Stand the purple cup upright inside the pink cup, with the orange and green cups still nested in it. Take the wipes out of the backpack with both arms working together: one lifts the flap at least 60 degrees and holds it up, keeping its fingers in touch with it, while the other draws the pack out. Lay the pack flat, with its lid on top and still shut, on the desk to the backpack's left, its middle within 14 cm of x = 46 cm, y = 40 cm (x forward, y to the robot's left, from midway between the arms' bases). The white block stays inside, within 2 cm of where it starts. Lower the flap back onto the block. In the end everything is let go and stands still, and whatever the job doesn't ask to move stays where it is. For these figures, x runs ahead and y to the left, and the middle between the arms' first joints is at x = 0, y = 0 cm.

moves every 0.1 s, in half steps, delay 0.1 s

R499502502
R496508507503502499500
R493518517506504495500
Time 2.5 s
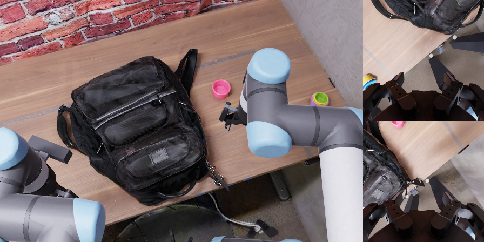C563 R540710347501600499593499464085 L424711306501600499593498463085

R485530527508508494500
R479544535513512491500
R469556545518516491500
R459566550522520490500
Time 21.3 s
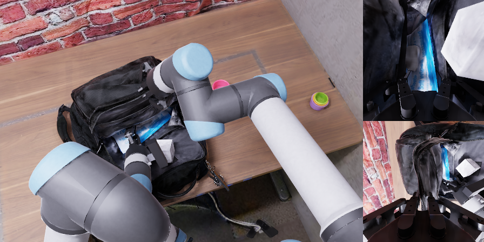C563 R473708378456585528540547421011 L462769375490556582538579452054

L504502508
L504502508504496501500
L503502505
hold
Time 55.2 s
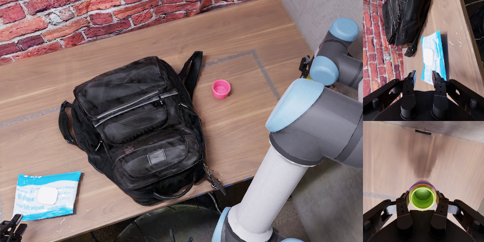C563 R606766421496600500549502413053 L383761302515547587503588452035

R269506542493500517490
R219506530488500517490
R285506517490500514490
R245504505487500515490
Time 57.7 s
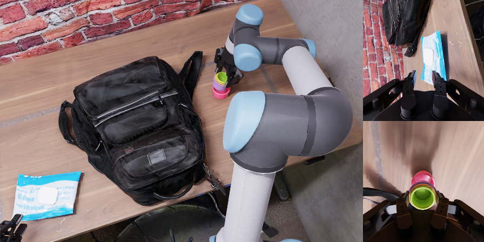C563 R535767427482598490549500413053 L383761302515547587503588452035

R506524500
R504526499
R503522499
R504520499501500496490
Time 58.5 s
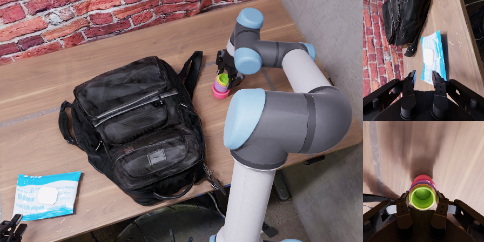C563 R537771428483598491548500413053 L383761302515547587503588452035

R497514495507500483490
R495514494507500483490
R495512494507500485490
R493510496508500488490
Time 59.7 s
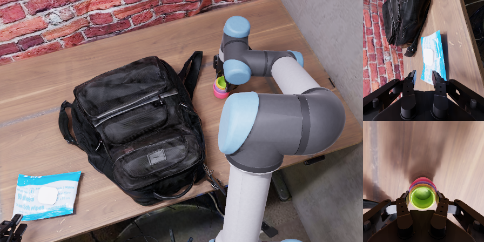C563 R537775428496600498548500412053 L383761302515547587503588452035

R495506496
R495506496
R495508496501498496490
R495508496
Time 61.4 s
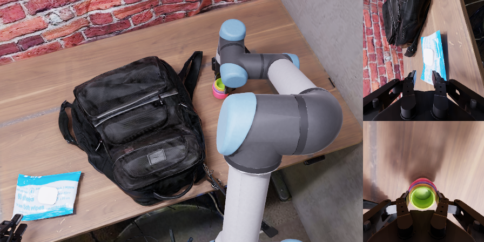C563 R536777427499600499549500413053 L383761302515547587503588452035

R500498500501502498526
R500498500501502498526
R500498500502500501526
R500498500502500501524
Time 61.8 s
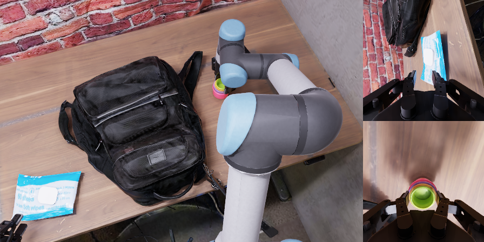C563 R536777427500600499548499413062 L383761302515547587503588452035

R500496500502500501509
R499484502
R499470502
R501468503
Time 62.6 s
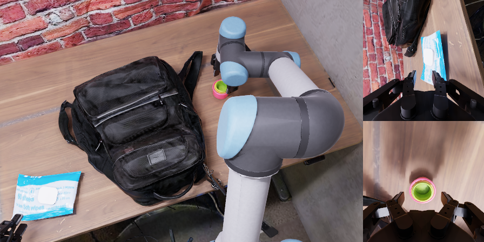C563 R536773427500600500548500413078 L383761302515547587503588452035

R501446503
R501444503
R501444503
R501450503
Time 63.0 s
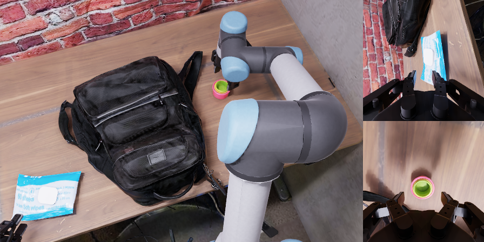C563 R536767427500600500548500413078 L383761302515547587503588452035

R501462504
R501474504
R501484504
R501488503
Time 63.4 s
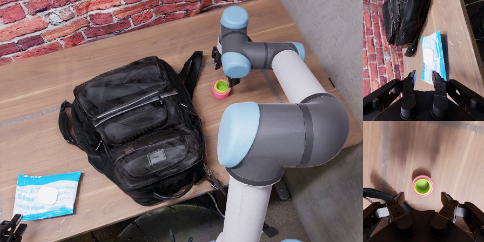C563 R536763427500600500548500413078 L383761302515547587503588452035

R501492503
R501494503
R501496503
hold
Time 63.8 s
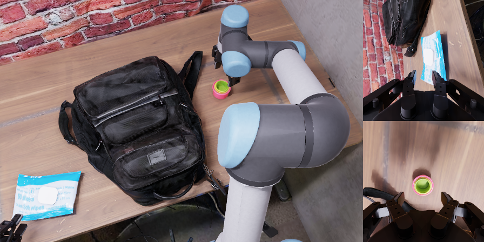C563 R536762427500600500548500413078 L383761302515547587503588452035

hold
hold
hold
hold
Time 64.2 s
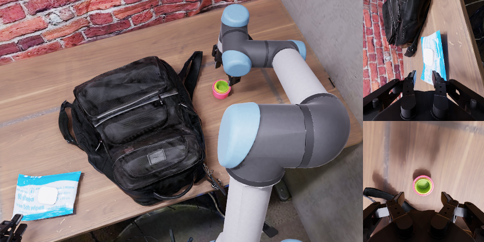C563 R536761427500600500548500413078 L383761302515547587503588452035

hold
hold
hold
hold
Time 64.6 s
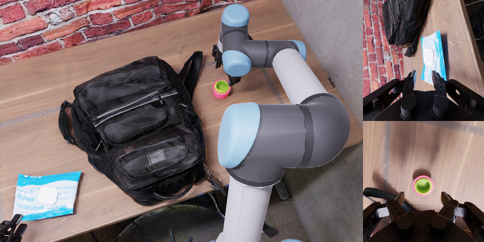C563 R536761427500600500548500412078 L383761302515547587503588452035

hold
hold
hold
hold
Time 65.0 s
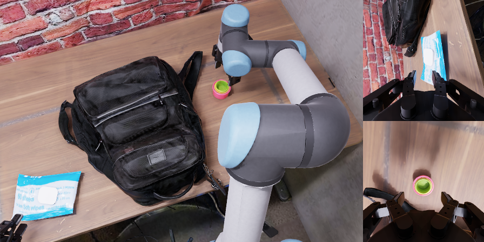C563 R536761427500600500548500412078 L383761302515547587503588452035

done
